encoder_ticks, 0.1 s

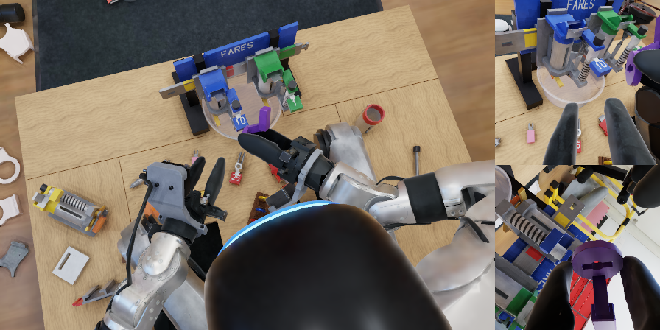R joints -40 -55 75 -25 -83 44 8, 278 -42 384, 82 56 -16, -24 57 79, 35. L joints -17 58 -25 -36 -61 20 12, 262 38 370, 70 -63 -35, -59 -78 22, 21. Camera 118 34 942, 21 -9 -97, -38 -92 0
1594,1428,2898,1761,1104,2551,2136,35,1853,2708,1767,1633,1349,2278,2189,21

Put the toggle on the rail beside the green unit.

1594,1428,2898,1761,1104,2551,2136,0,1838,2688,1742,1612,1340,2293,2187,21
